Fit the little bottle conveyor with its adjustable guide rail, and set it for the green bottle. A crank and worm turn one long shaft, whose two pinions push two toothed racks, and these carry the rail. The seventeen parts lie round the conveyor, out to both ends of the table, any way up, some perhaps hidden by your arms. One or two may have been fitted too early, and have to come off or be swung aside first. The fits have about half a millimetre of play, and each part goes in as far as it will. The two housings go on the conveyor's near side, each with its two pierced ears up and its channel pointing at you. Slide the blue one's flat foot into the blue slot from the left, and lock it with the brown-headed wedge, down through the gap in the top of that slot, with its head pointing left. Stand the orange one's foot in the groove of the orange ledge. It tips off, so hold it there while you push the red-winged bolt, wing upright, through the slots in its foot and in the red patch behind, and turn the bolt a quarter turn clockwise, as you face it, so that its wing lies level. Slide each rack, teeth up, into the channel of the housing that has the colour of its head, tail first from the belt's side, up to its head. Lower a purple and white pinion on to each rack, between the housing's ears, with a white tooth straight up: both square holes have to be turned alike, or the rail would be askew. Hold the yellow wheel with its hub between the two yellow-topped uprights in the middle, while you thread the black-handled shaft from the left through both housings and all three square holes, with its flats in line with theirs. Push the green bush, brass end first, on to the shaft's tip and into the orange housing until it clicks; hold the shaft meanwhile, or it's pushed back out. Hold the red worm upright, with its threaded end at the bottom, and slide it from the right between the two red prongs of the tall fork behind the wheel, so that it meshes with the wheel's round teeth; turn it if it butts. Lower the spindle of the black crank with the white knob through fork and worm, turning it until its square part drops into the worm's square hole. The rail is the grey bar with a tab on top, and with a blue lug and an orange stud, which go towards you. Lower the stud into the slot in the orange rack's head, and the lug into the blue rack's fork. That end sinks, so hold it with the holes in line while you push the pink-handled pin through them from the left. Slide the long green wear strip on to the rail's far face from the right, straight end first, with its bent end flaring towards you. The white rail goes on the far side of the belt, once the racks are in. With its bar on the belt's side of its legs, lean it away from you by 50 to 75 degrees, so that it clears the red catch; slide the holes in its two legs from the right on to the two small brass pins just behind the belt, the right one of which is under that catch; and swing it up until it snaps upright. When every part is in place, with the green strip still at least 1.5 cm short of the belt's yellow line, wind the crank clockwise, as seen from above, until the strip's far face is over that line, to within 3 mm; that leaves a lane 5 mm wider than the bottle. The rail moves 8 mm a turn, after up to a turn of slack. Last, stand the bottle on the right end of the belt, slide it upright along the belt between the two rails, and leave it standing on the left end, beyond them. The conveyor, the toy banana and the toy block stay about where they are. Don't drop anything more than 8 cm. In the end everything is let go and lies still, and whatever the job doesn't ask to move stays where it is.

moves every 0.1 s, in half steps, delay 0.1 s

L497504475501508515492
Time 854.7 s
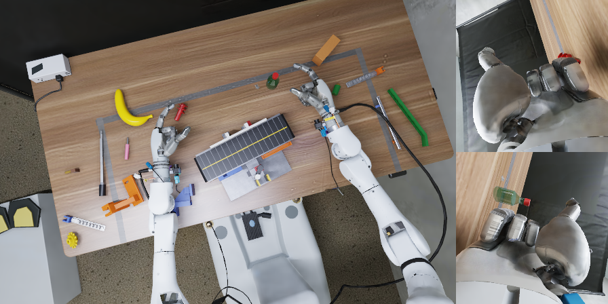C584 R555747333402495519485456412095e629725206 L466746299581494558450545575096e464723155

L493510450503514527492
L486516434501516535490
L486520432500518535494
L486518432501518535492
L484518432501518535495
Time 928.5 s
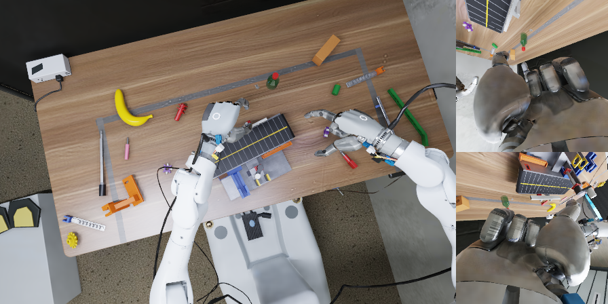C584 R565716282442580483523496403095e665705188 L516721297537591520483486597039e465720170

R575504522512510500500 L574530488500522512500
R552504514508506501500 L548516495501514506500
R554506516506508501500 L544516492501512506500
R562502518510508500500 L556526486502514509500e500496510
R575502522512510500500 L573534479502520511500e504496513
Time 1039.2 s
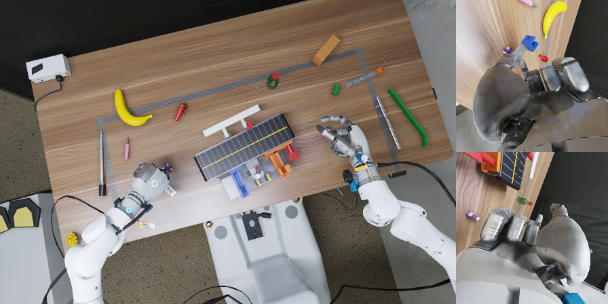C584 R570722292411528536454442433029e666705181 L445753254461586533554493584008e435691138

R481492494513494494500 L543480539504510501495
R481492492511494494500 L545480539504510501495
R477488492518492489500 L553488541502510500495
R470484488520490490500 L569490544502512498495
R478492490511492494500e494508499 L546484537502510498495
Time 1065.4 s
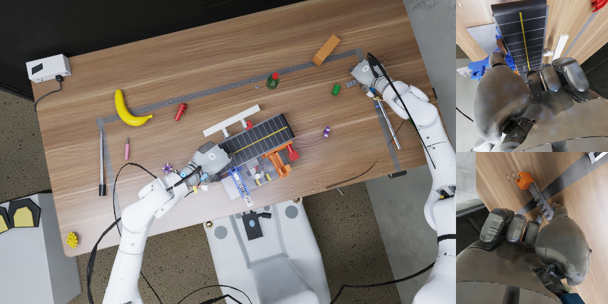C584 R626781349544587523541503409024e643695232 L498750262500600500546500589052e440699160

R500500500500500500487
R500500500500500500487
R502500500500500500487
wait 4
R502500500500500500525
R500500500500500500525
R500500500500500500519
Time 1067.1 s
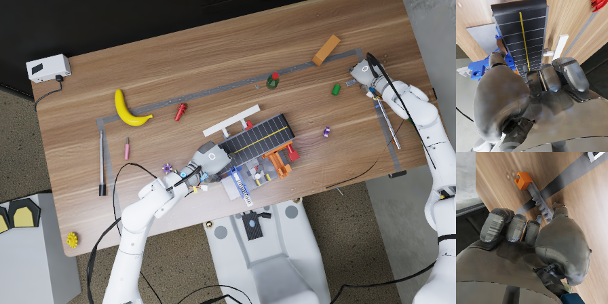C584 R624779348544587522542502409035e644695231 L498750262500600500546500589053e440699160

R483462493
R491478496
R498492500
hold
hold
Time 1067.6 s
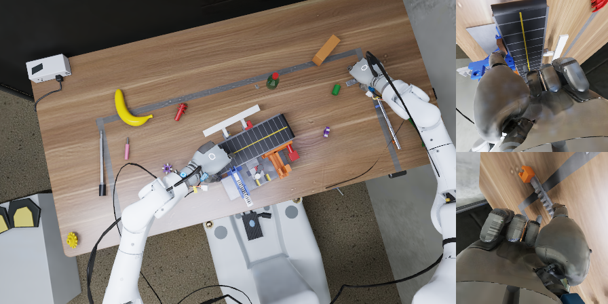C584 R622774347544587523542503409035e646694230 L498750262500600500546500589053e440699160

hold
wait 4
R507508507498498500500
R513514515498498502500
R515514517498498502500
R511510516
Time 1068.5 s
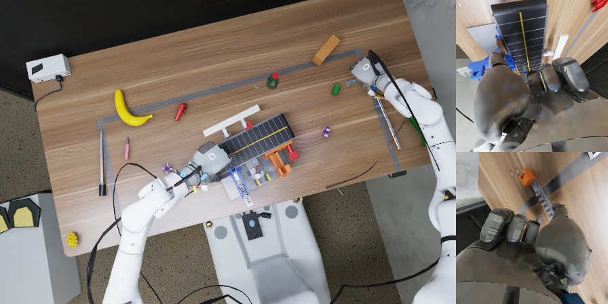C584 R624777349543588522543502410035e644693232 L498750262500600500546500589053e440699160

R506506511
R503508507498498502500
R503512505
R505512505
R503512505
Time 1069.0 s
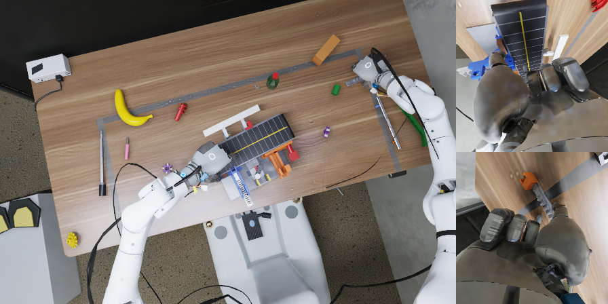C584 R626779350542588521543501410035e640692235 L498750262500600500546500589053e440699160

R502512502
R500506500500500500464
R498502500500500500464
R496502499500500500491
R498500500500500500494
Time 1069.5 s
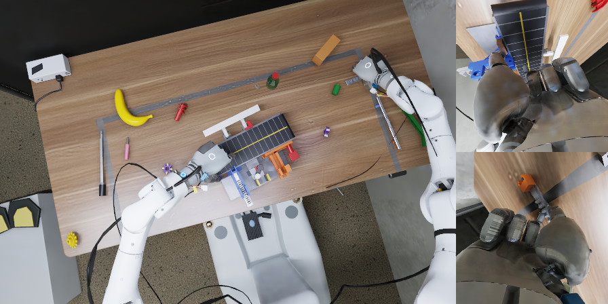C584 R627780351542588521543501410009e638692236 L498750262500600500546500589053e440699160

R498500500500500500494
R498500500500500500494
hold
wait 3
R498472500 L513456496505498497500
R496444499500498500494 L525412495507496497500
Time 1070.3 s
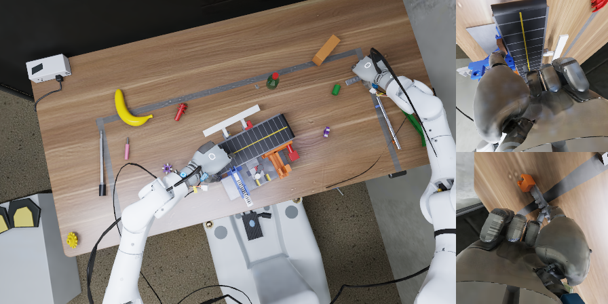C584 R626779350543588521543500410009e640691236 L499747262501600501545499589053e440699160

R472418488502486500494 L532392492509498498500
R450412472500474498494 L535396488506498499500
R432416461500466498494 L538396491509496498500
R432420461500466498494 L544394492513496498500
R438442464500470498494 L549416489511496498500
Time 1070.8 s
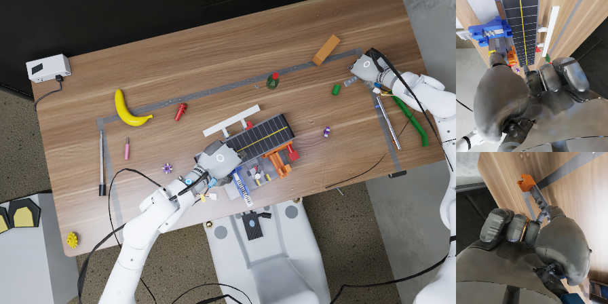C584 R616761344539588528558500419009e648687232 L507723261504600507541492591053e437695158

R444458471500474498494 L553434488511498496500
R446468471500474498494 L555444488511498496500
R467478483500484498494 L536466491507498497500
R467484483500484498494 L543476488509498496500
R458486476500480498494 L557476489513494496500
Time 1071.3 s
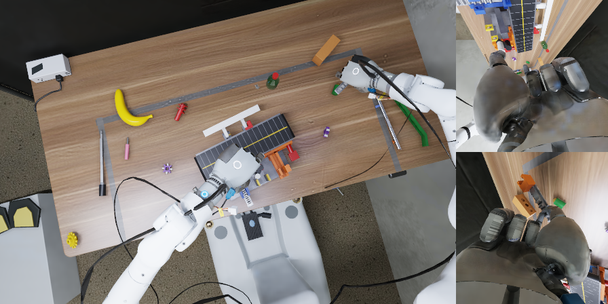C584 R603753336534588535574498433009e650684232 L518708259506598516537483591053e438696159

R444484471500474500494 L575474482513494494500
R465488483500484500494 L554484484507498495500
R465492483500484498494 L554496484507498493500
R454494475500478498494 L563504488511494494500
R439494468500474500494 L586506476514496490500
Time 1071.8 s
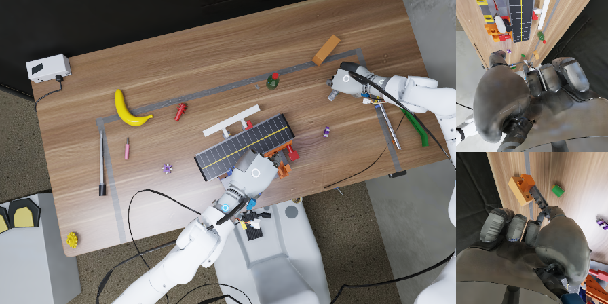C584 R593750330528587540585497448009e649683233 L531705258508596527530472591053e442702159

R463494483500484500494 L559502481509498494500
R463496483500484500494 L552514481507498493500
R454496477498478498494 L555528488509494494500
R441498468498474500494 L576540478510496492500
R459494482500484500494 L550524483505500493500
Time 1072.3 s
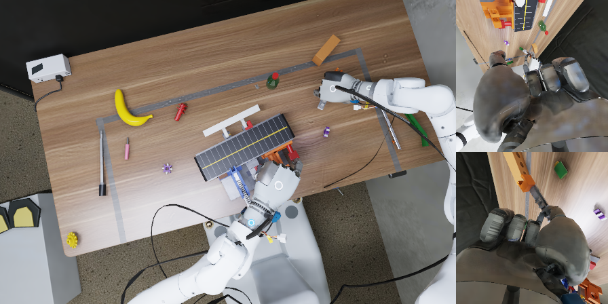C584 R583750324522588543592496462009e647683235 L544709255510593537525462589053e449711158

R465496483500484500494 L542532484503500493500
R454498475500478498494 L538546493507496495500
R441498468500474500494 L552570483503496494500
R461498482500484500494e489484514 L533546488
R463498483500484500494e489480516 L527550489499498496500
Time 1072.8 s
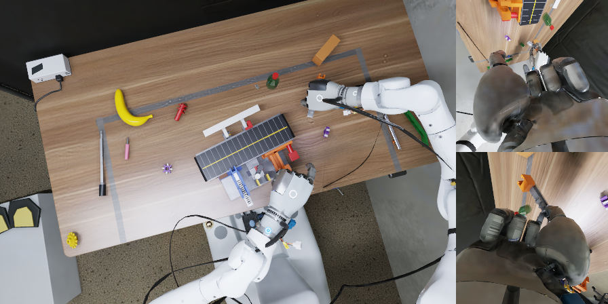C584 R572750318514588546597496478009e643682238 L555719253513590543521456587053e457720152

R459496478500478498494 L523558496505498497500
R445496469500474498494 L531580488503498496500
R459496480500484498494 L518554489
R461496480500484498494 L516556489
R456498475498478498494e478478520 L519560496502498498500
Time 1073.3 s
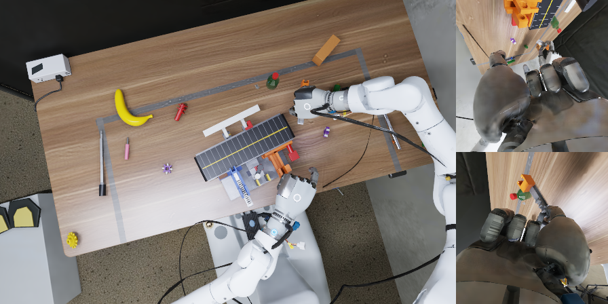C584 R563750313508588548600494493009e639680242 L560731252514588546519452586053e462724145

R441498468498474500494e471474525 L524582492502498498500
R466496485500484498494 L516556491
R462494485500482498494 L512552492498498498500
R448498472500474498494 L517552495503496496500
R443498469500474500494 L518560491
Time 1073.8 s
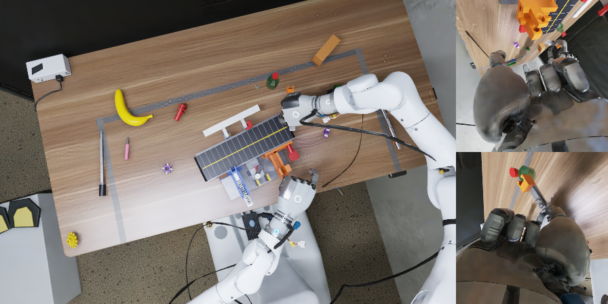C584 R552750307501588547599493512009e633676246 L564744252514586549516449584053e466726141

R443496469500474500494e463472522 L512536492
R441498466498472498494e455466524 L502512498
R448496474501476496494
R454496477501478496494
R460500476500480498494
